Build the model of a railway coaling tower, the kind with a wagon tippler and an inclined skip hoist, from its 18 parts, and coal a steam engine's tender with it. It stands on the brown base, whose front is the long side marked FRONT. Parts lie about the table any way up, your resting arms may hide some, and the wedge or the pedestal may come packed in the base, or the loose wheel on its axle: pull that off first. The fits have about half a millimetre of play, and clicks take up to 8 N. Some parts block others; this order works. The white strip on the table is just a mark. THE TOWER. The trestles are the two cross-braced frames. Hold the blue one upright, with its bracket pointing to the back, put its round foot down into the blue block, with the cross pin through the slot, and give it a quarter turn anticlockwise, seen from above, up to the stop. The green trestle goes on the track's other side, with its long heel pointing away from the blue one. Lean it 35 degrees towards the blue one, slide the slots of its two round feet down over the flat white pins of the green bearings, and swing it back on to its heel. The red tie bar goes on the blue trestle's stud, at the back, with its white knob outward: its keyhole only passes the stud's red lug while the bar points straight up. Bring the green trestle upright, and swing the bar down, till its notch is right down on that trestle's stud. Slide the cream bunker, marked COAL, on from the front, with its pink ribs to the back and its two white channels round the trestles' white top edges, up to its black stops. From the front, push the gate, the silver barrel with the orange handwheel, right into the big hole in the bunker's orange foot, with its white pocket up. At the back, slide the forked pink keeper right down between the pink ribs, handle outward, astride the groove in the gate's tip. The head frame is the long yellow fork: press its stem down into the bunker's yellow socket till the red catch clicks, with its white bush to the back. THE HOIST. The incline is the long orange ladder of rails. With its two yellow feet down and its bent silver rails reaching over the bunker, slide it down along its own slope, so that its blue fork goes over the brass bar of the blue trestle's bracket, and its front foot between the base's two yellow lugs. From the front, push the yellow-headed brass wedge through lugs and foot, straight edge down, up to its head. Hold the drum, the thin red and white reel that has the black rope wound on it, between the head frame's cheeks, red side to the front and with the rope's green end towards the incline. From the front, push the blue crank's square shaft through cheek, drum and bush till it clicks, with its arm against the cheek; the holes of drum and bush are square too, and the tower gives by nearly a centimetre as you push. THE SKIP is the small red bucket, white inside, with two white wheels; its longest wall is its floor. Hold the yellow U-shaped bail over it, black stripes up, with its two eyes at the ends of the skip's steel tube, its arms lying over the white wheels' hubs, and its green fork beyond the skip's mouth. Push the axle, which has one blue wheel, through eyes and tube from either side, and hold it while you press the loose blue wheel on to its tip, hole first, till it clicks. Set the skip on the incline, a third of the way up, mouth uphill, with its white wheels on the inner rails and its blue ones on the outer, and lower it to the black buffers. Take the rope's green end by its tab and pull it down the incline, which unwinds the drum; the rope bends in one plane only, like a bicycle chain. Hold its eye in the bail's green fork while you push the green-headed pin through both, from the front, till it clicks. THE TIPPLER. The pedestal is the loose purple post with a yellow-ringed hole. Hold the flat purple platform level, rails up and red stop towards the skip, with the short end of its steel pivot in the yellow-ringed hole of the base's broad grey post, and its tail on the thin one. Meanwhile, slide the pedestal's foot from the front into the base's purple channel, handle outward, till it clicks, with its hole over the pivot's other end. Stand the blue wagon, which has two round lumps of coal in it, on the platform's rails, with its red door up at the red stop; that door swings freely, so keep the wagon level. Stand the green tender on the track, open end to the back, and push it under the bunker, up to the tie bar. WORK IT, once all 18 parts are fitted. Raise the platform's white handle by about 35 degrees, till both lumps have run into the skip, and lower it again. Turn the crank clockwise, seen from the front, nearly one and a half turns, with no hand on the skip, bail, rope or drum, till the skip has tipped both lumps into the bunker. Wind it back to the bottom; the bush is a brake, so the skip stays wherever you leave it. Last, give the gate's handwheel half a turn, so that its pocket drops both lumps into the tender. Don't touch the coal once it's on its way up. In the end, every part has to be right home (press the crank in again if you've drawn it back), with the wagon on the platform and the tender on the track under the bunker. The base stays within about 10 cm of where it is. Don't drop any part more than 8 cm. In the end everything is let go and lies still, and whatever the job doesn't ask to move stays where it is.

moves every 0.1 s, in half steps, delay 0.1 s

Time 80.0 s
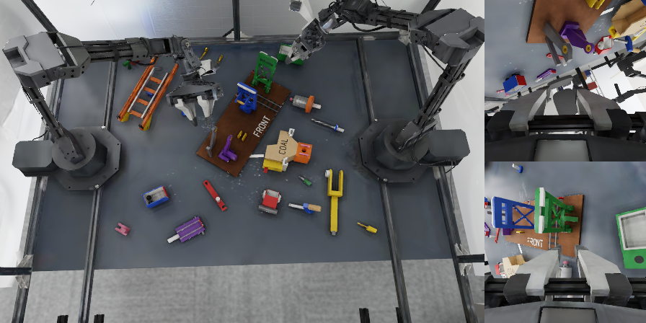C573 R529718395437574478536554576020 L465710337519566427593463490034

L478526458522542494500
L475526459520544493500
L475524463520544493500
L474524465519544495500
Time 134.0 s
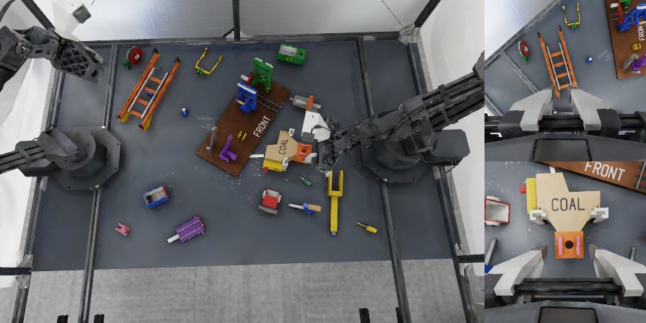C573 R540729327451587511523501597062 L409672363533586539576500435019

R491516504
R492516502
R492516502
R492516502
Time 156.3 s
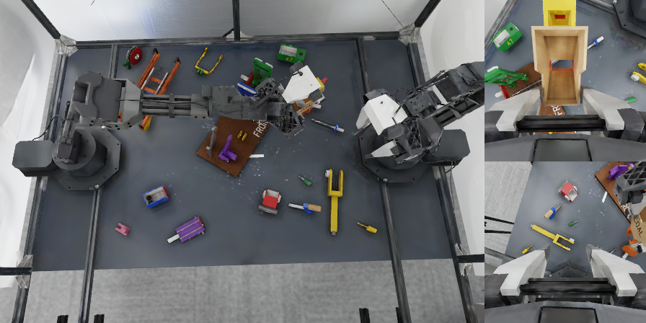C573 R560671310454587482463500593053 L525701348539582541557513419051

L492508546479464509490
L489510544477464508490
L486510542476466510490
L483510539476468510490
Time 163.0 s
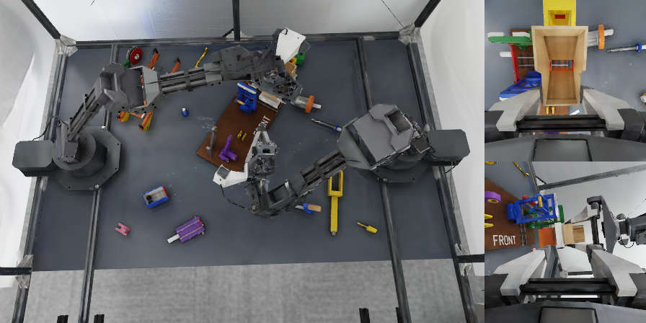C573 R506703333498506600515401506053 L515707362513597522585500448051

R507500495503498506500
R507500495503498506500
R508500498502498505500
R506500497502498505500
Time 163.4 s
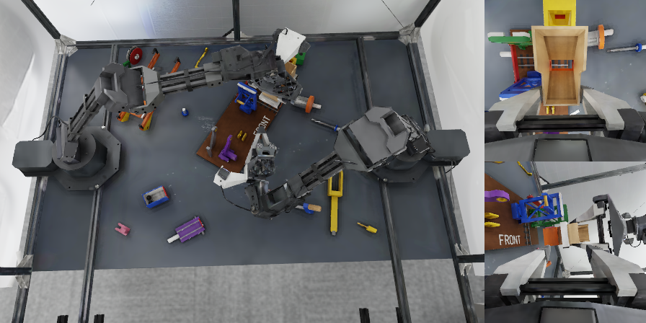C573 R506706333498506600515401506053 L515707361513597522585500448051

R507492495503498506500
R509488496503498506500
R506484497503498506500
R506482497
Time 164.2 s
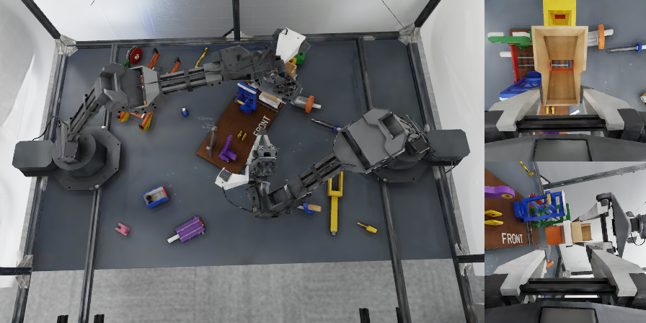C573 R507707333498505600515401505053 L515707362513597522585500448051

R503484499
R502490501
R502496501
hold
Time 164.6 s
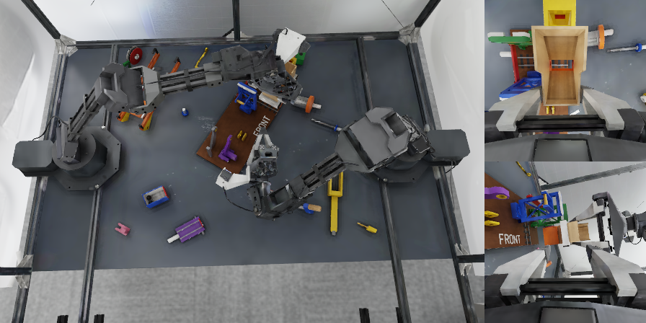C573 R507705333497505600517402505053 L515707362513597522585500448051

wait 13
L496500503
L490502506
L489498508
L488494509
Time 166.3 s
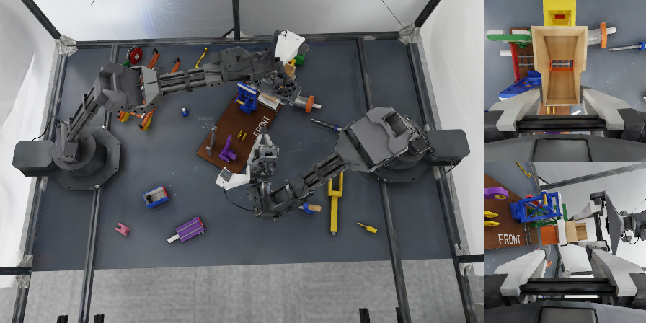C573 R507705333497505600517402505053 L514708361513597521585501447051

L491494511
L495494513
L498496508
L498494508
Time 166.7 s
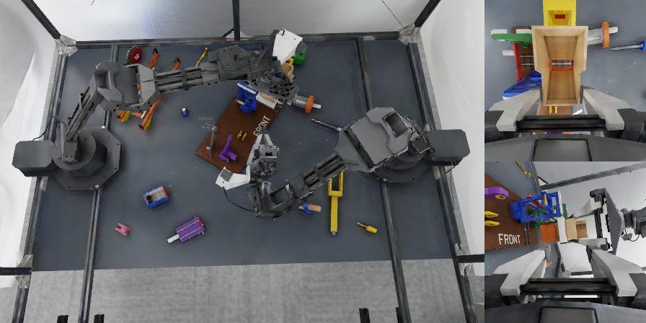C573 R507705333497505600517402505053 L513708362513597521585500447051

L500494504
L500494504
L500494504
L499496506
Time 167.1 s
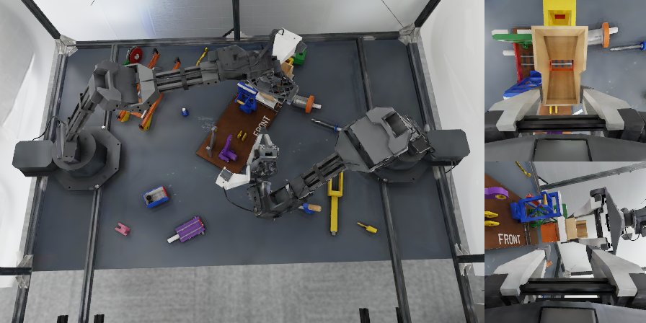C573 R507705333497505600517402505053 L513708362513597522585500447051

L500498504
hold
hold
hold
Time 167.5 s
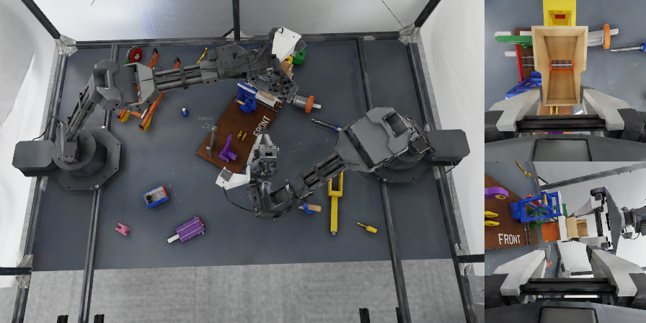C573 R507705333497505600517402505053 L513707363513597522585500448051

L500498500
L496498503
L496498503
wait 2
L497504501
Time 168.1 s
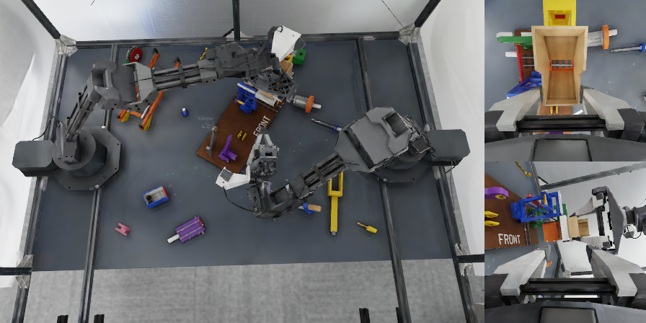C573 R507705333497505600517402505053 L513707363514597522585500447051

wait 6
L500502500
hold
hold
hold
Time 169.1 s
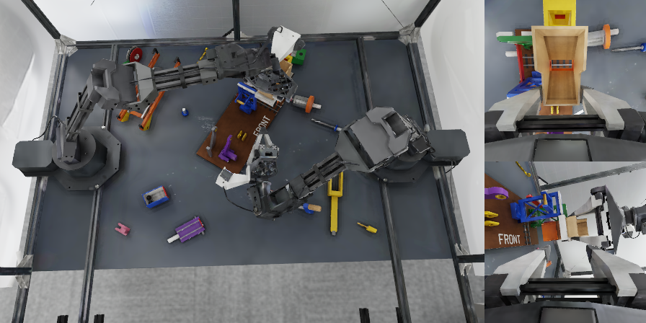C573 R507705333497505600517402505053 L512707363513597522585500448051

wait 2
L497500501
hold
L497498501499500502490
L496498503
L495498504
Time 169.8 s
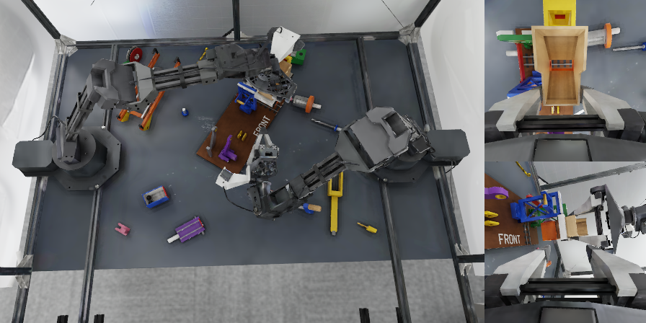C573 R508705333497505600517402505053 L512708363512597521585501447051

L498496503
L492496507
L488498509
L492498507
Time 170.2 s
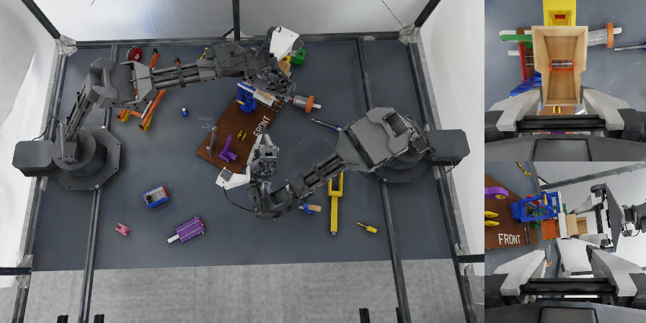C573 R508705333497505600517402505053 L511707364513597521585500447051

L491500509
L488502509
L490500506
L490500506
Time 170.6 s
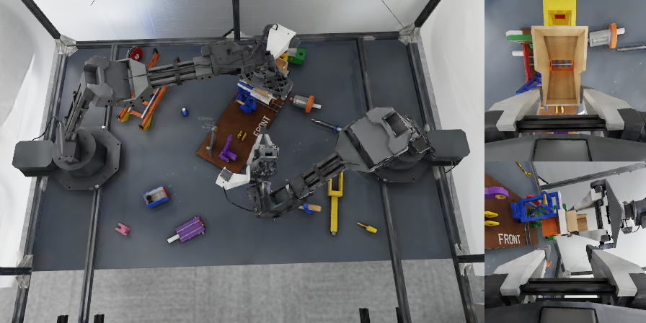C573 R508705333497505600517402505053 L509707365513597521585500448051

L489502508
L493500505
L490502506
L487502507
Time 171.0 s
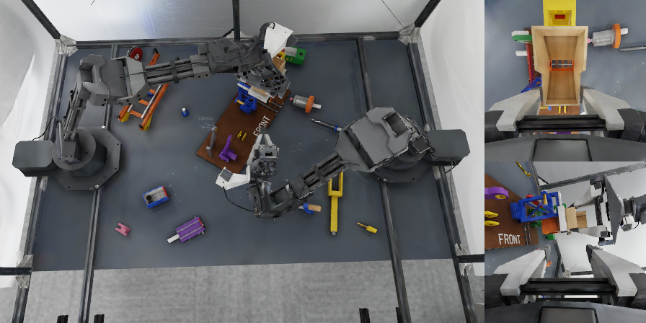C573 R508705333497505600517402505053 L507707366513597521585500448051

L492502507
L491502509
L486502508
L490500506
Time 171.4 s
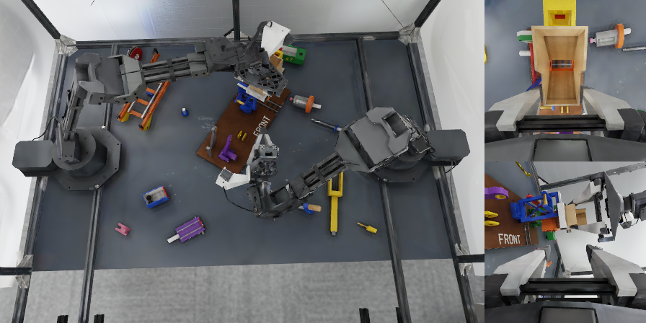C573 R508705333497505600517402505053 L506707367513597521585500448051

L491502509
L489502508
L492502507
L490502506
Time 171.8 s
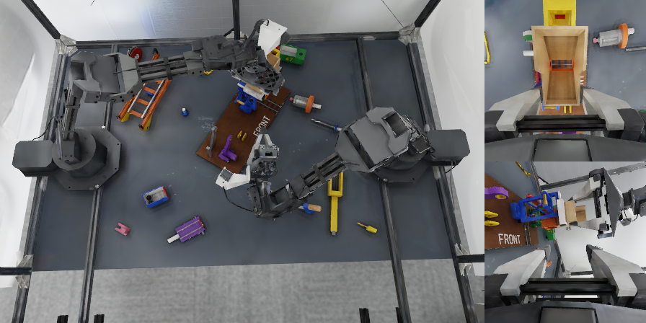C573 R508705333497505600517402505053 L504707368513597521585500448051

L489502508
L490504506
L490504506
L486504508
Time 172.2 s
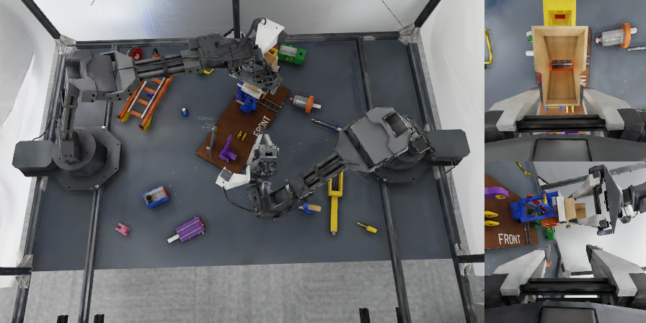C573 R508705333497505600517402505053 L502707369513597521585500447051

L490504510
L494502506
L494504506
L496504507
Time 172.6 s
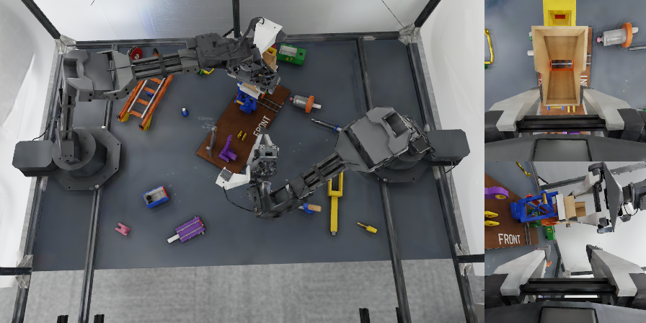C573 R508705333497505600517402505053 L502707369513597521585500447051

L496504507
L496502507
L496502507
L496502507
L497502505
L497502505
L497502505
L497502505
L497502505
L497502505
L498500503
L500500500
L500500500
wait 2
L502500497500500500490
L507498492501502498490
L509496489
L509498489
L509496489
L509498489
L509498489
L509496489
L508498491
L508496491
L508498491
L507496492
L506496494
L504498493
L505498496
L504498493
L503500495
L503500495
L503500495498502499514
L503500495498502499512
L503500495498502499510
L498506499
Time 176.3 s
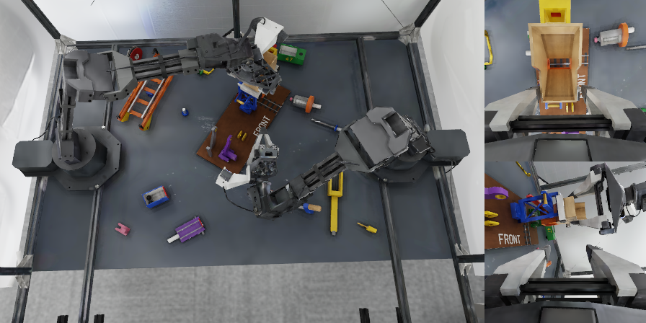C573 R508705333497505600517402505053 L503706368515597521584499446061

L494506506
L493504508
L494506506
L495504504
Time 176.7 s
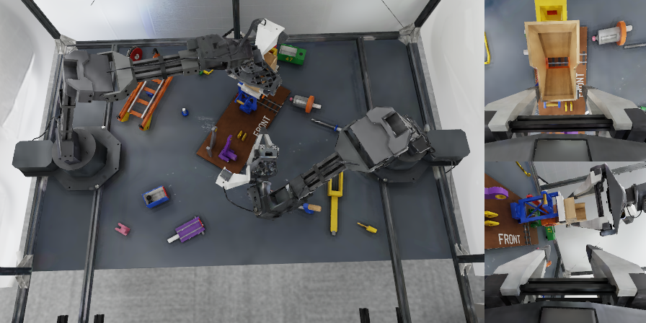C573 R508705333497505600517402505053 L503706367515597521584499446062

L495504504
L495502504
L496504503
L497504501
L497502501
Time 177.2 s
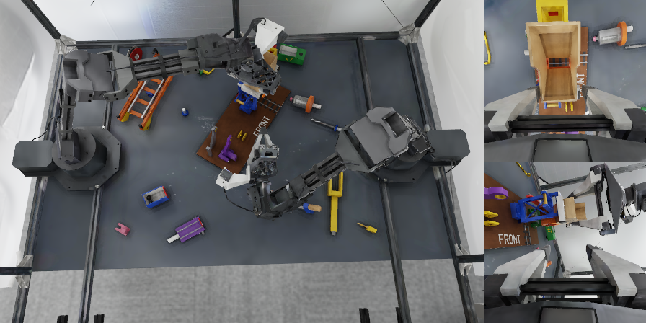C573 R508705333497505600517402505053 L503706368515597520584499446062

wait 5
R499472502500498500460 L497488498
R499444502500500500460 L496476495
R500458512490498490466 L492454489
R500488521480496478485 L490434485
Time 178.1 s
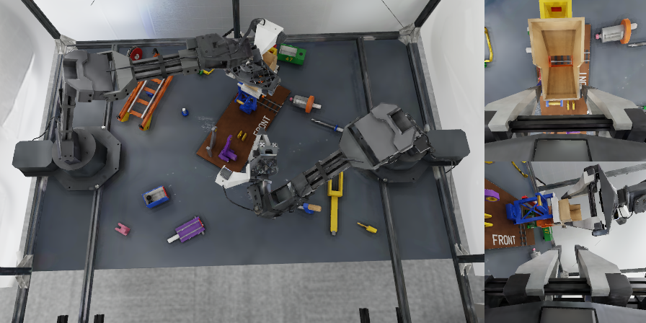C573 R507699333496506600515401507008 L501705367512597520584501446062

R500518525474492472500 L483422470503506495500
R502532529473494471500 L472422459502512497500
R502530522480496478505 L477442460502512497500
R503528515483496481505 L468452455502514501500
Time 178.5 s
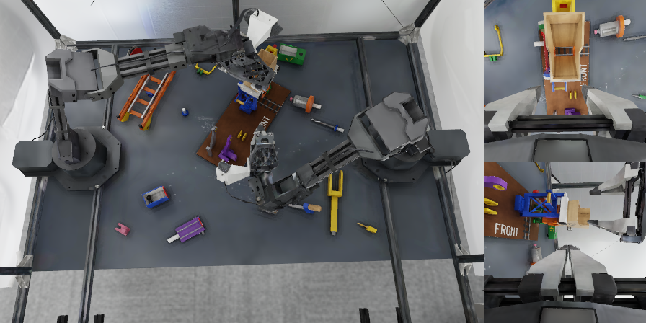C573 R507703336495522597498402522000 L496693363514597520582500443062

R506530515483494481505 L457456453501514503500
R506532515479492479505 L451450448501516503500
R506534515479492479505 L450450447502516501500
R507534516479492479505 L444456448502516501500
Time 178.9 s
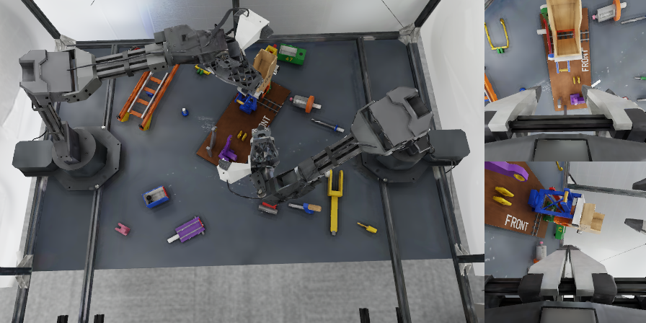C573 R508708338493533594485406532000 L488685356515597520578501437062

R507536513478492481505 L443458450501516503500
R508536511478492481505 L440464452501516503500
R509536509478492481505 L437468453500516504500
R508536507478490481505 L437470453500516504500
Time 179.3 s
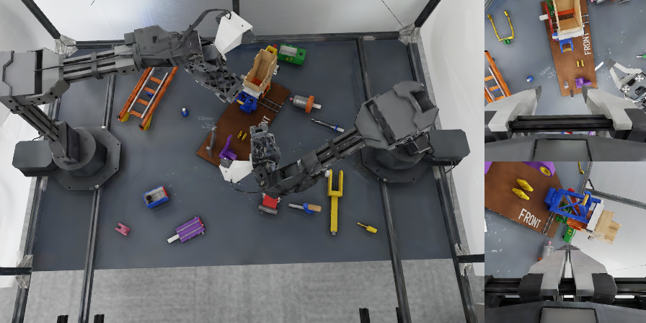C573 R509713339493546589473414542000 L477678349516597519572502431062

R509536505478490483505 L436476455500518504500
R509536505477490485505 L433480456500518504500
R510536503477490485505 L432482457500518504500
R509534500477488485505 L430488461502518505500
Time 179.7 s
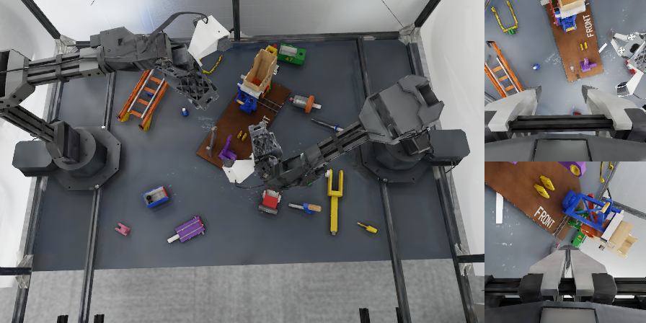C573 R510719340492558581461423551000 L465672342516597518565503424062

R510534499476486486505 L429494463502518505500
R508534498476486486505 L428496464502518505500
R507534495475486488505 L428498469502518505500
R510534494475486488505 L426506472501518507500
